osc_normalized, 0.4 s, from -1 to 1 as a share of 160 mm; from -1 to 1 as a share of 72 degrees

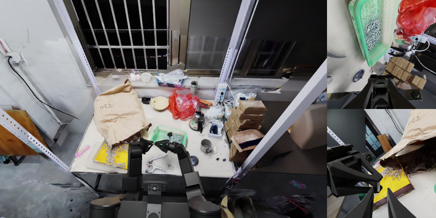R 500 42 175, 21 98 -1, 78 -18 -60, 19. L 499 76 180, 57 -63 -53, 59 -13 80, 20. Camera -109 -54 1225, 67 4 -74, 5 -100 -2

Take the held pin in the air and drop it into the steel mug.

[-0.019, 0.035, 0.008, 0.000, -0.003, 0.000, 0.59, 0.000, -0.003, 0.000, 0.000, 0.000, 0.000, 0.66]
